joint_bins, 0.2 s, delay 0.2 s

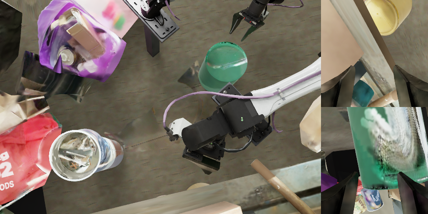R joints 155 179 129 -72 27 -20, -272 -5 184, 62 22 -75, -11 97 19, 53. L joints -15 51 32 -45 -19 50, 200 261 469, 50 20 -84, -73 -43 -53, 54. Camera 288 155 1320, -10 -12 -99, -76 65 0

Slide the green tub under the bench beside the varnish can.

124 142 140 128 130 117 156 128 128 128 128 128 128 154
